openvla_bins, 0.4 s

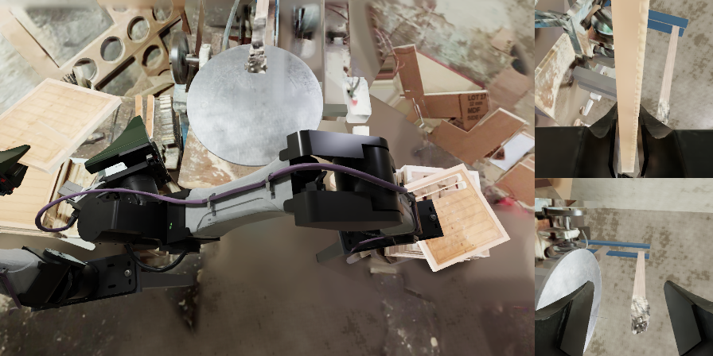R -219 -72 604, -43 -78 45, -2 -49 -87, 73. L -506 -53 713, 25 -77 59, -1 -61 -79, 15. Camera 716, 0 -29 -96

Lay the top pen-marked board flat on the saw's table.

128 128 128 128 128 128 212 186 100 103 130 136 140 0
